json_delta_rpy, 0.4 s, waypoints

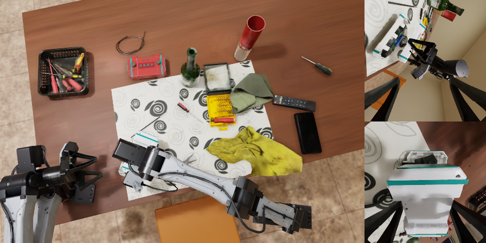R 151 136 83, 10 31 -95, 23 92 32, 89. L 97 256 175, 30 -93 -20, 46 -4 89, 97. Camera 102 -18 946, 22 2 -98, 10 -99 0

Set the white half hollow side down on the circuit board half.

{"right": {"position": {"x": -16.2, "y": 8.6, "z": -11.4}, "rotation": {"roll": 0.7, "pitch": 0.7, "yaw": -0.8}, "grip": 0.80}, "left": {"position": {"x": -0.1, "y": 0.0, "z": 0.2}, "grip": 1.00}}
